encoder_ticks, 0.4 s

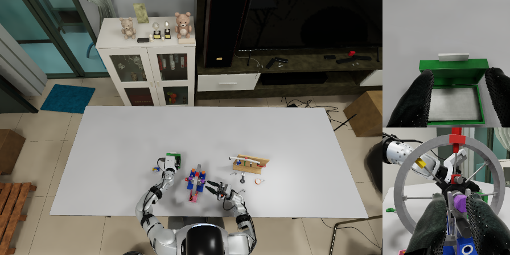R joints 3 -26 16 13 42 -22 60, 266 -54 134, 41 87 27, 91 -40 -7, 19. L joints -50 44 -70 18 -85 6 31, 435 140 92, 90 -8 -44, -9 -100 1, 47. Camera 28 42 1169, 49 -1 -87, -1 -100 0
2087,1747,2228,2196,2529,1801,2734,19,1477,2551,1247,2250,1079,2121,2402,47

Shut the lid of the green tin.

2087,1747,2228,2196,2529,1801,2734,19,1469,2535,1245,2285,1081,2121,2387,48
